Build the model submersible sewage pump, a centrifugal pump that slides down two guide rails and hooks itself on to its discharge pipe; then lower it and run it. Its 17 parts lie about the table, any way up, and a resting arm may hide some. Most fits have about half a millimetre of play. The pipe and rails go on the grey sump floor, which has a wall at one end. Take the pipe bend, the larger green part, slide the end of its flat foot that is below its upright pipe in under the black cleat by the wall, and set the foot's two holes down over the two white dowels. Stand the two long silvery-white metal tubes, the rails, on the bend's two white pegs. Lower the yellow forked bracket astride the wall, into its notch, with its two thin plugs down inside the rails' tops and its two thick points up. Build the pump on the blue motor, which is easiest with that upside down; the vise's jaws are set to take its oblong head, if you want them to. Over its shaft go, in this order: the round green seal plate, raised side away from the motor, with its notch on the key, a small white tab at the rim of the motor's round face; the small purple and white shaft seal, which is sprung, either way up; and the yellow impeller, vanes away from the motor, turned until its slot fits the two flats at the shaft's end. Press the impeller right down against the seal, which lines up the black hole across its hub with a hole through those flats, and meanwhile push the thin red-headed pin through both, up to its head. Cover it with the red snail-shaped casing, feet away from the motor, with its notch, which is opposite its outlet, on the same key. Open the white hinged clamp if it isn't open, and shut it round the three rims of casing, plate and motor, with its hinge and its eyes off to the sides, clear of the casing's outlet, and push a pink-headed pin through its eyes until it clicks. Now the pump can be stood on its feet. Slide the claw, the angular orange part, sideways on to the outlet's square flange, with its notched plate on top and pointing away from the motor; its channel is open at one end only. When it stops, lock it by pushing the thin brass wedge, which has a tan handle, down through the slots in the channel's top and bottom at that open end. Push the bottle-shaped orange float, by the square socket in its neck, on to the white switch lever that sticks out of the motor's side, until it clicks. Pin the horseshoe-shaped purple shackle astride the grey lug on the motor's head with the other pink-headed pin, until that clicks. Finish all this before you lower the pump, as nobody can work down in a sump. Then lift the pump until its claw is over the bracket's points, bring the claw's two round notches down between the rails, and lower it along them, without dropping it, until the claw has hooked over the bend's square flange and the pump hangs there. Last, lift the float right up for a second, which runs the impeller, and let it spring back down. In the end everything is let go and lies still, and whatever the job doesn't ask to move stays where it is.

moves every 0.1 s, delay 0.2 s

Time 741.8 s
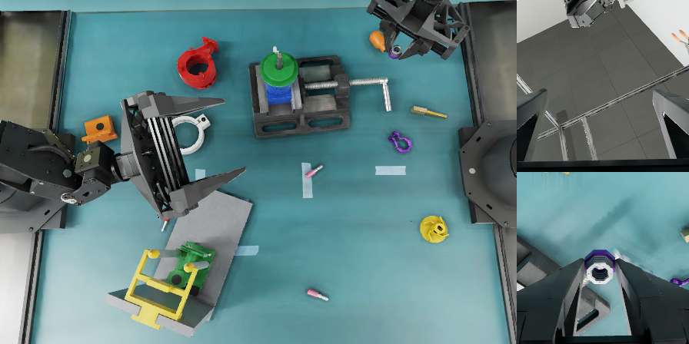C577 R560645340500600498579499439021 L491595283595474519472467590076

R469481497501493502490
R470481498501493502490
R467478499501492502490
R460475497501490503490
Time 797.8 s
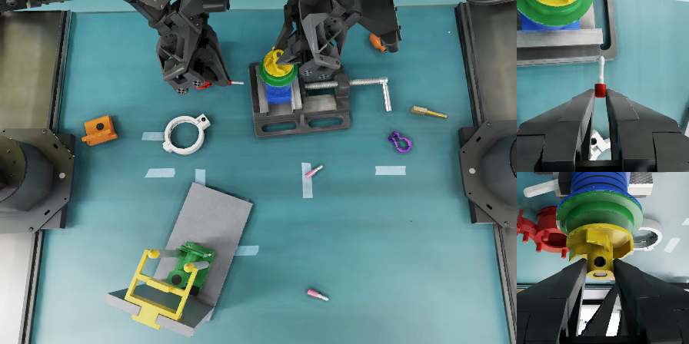C577 R506630329449586496508501400018 L485635320554581478502473404007

R502506500 L518486513502496497493
R502506500 L517486511502497496493
R502506500 L516487510502498496493
R502506500 L515487510502498496493
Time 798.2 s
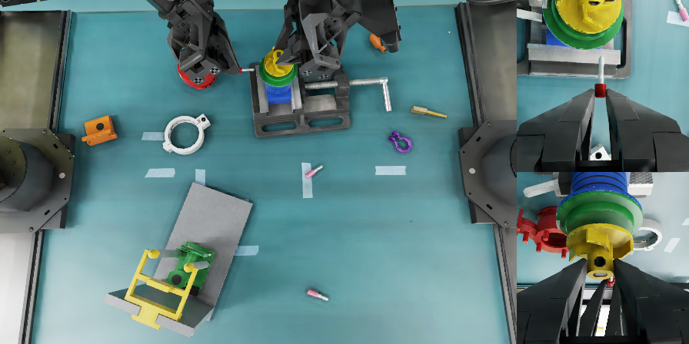C577 R506630329449586496508501400018 L489634324555582483510473404007

R502506500 L515487510502498496493
R502506500 L514487509501498497493
R502506500 L513487509501498497493
R502506500 L510487509501498496493
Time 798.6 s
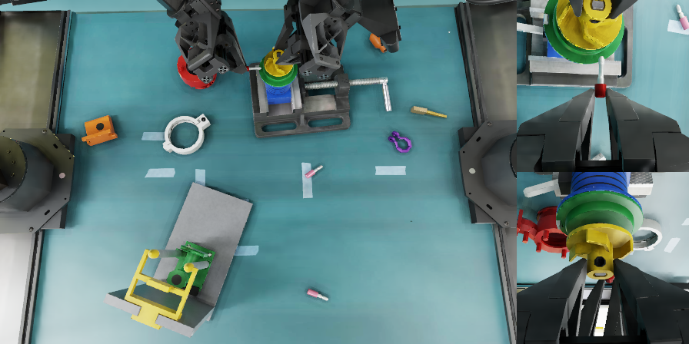C577 R506630329449586496508501400018 L492634324555582483510473404007

R502506500 L508487508502498496493
R502506500 L507487508502498496493
R502506500 L507487508502498496493
R502506500 L506487508501498496493
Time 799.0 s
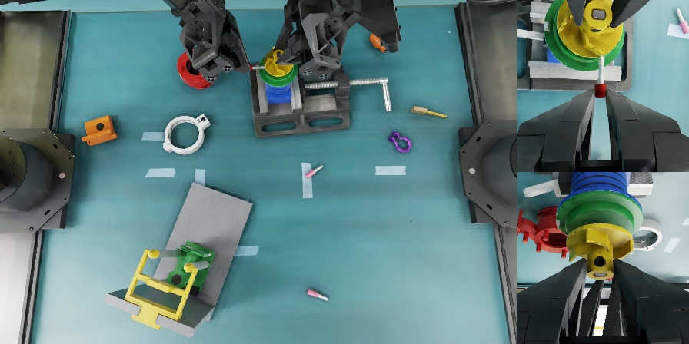C577 R506630329449586496508501400018 L493634324555582483510473404007

R502506500 L506487507501498497493
R502507499 L506488506501498497493
R501507499 L504491505501498497493
R501507499 L504492504501499497493
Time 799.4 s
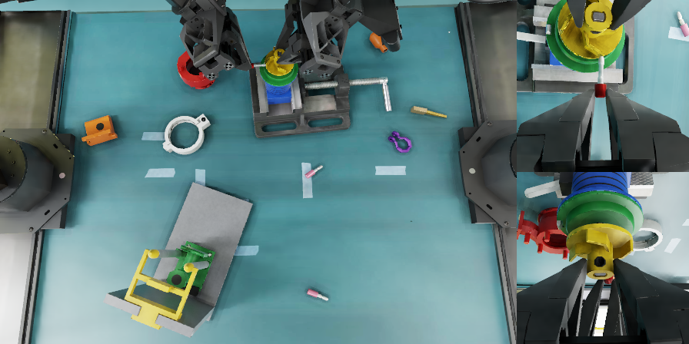C577 R507630329449586496508500400018 L494633325555582483511473404007

R501507499 L504492504501499497493
R501507499 L504492504501498497493
R501507499 L504492504501498497493
R501507499 L504493504501499497493
R501507499 L504493505501499497493
R501507499 L504492504501499497493
R501507499 L504492504501499497493
R501507499 L504492504501499497493
R501507499 L505490506501499496493
R501507499 L506488507501499495493
R501507499 L507486509500499494493
R501507499 L508484510500499493493
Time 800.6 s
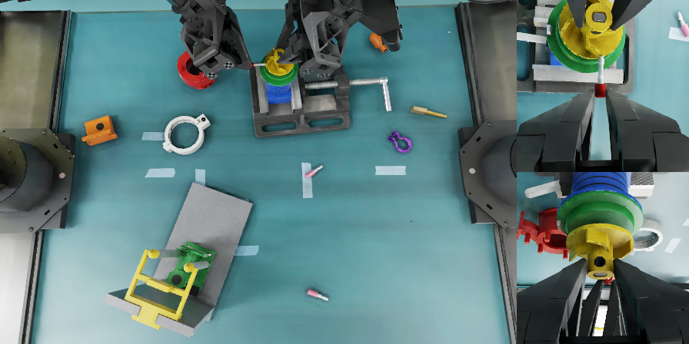C577 R507630329449586496508500400018 L494633325556581483510473404007

R502507499 L505489507500500495493
R502507499 L503494507500499497493
R502507499 L501497507
R502507499 L500499506
